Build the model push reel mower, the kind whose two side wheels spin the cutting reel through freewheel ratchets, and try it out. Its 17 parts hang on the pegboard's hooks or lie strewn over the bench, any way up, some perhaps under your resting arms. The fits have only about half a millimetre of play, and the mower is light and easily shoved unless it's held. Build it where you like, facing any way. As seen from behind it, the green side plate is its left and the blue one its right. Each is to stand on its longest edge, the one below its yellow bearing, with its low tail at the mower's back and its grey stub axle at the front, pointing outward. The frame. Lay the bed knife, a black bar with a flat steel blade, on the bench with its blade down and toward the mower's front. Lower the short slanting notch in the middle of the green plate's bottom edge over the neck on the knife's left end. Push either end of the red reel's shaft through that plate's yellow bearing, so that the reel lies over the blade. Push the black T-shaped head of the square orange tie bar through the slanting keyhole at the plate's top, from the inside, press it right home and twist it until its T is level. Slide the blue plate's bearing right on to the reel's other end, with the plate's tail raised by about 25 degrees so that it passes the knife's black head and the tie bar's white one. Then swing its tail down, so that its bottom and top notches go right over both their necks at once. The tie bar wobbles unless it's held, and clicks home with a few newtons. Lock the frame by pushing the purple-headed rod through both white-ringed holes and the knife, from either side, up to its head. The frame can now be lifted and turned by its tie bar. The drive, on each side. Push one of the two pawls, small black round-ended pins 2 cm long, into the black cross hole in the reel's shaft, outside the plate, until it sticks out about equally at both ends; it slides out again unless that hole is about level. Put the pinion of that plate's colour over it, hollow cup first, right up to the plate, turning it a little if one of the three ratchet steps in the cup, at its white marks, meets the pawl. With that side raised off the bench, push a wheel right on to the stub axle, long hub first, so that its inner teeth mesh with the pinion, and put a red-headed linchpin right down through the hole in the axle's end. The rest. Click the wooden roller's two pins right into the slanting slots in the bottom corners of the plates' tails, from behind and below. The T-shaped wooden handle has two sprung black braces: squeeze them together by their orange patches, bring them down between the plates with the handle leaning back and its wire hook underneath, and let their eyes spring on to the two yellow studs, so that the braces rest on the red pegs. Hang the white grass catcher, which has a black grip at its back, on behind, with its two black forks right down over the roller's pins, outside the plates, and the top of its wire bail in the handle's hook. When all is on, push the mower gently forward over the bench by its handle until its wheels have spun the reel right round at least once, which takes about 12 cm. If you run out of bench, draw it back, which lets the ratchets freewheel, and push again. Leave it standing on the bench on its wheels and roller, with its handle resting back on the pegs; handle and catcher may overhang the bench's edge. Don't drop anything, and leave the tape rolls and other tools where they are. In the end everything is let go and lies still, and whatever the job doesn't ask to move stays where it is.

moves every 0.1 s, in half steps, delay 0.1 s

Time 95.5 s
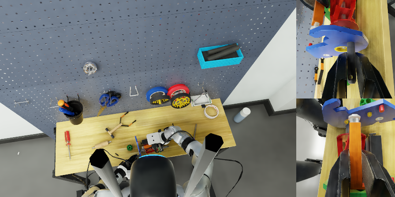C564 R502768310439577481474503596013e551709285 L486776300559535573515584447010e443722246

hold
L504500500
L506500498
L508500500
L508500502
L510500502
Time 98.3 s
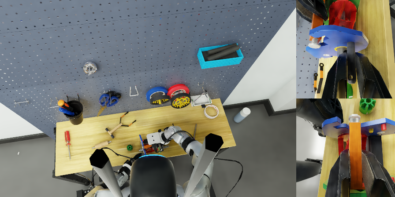C564 R502768310439577481474503596013e551709285 L492776301558537573514584447010e446724246

hold
hold
hold
hold
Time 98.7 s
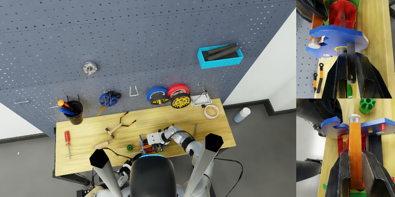C564 R502768310439577481474503596013e551709285 L492775301558537573514583447010e446724246

L500498500494500496491
L498496500488500495491
L498494500482500493491
L498494500482500493491
L498494502480500493491
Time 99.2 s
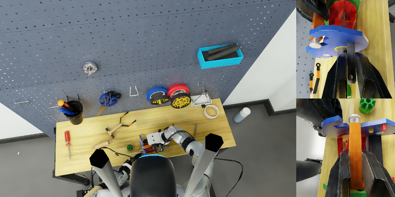C564 R502768310439577481474503596013e551709285 L492775301559540570516579441010e445723246

L498496502480500493491
L498496502480500493491
L498494502482500493491
L498494502488500495491
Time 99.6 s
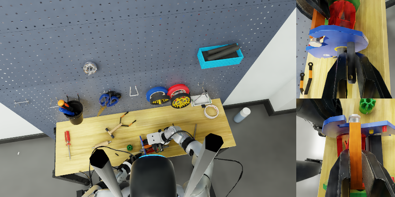C564 R502768310439577481474503596013e551709285 L492775301560546565519571432010e443722246

L498494504
L498498504
L498498504
L496498504
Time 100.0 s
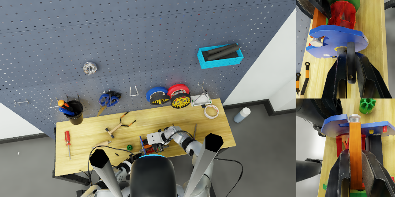C564 R502768310439577481474503596013e551709285 L492774301561548563520568429010e442722246

L498498504
L498498504
L498498504
L498498502
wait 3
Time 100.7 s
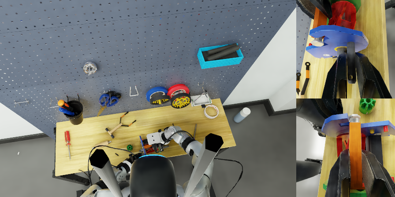C564 R502768310439577481474503596013e551709285 L492774301561548563520568429010e442722246

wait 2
L500500502494500498491
L500500504488500495491
L500498502484500495491
L500498500482500495491
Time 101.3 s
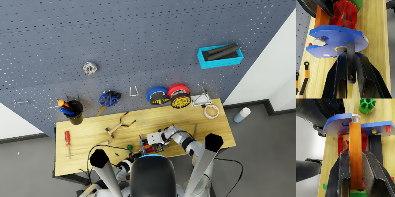C564 R502768310439577481474503596013e551709285 L492774302562549561521565427010e442721247

L500496502482500495491
L500498502482500495491
L500496502482500495491
L500496504482500495491
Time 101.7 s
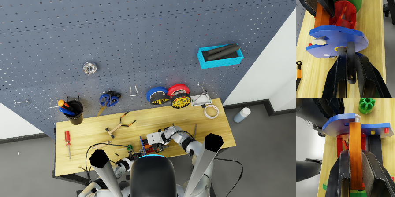C564 R502768310438577481474503597013e551709285 L492774301563554556523556420010e441721248

L500496502482500493491
L500496502482498493491
L500498502488498495491
L500498502494500498491
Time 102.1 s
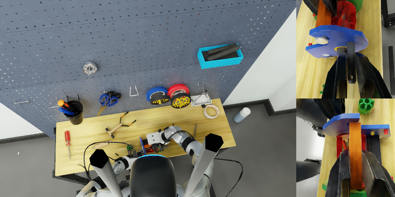C564 R502768310438576482474502597013e551709285 L492773302565557550525546415010e441720249

hold
hold
hold
hold
R500500496498496500490
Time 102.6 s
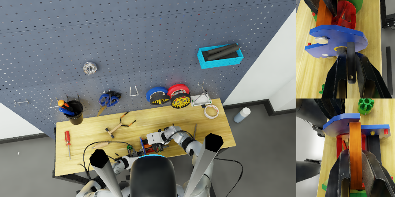C564 R502768310438576482474502597013e551709285 L492773302565558549525545414010e440720249

R500500496 L500500504
R502500496498494500490
R500500496500492500490 L498500504
R500500498500494500490
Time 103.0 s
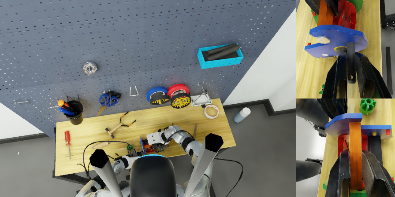C564 R502768310438576480473503596013e551709285 L492773302566558549524545414010e440720249

hold
hold
hold
hold
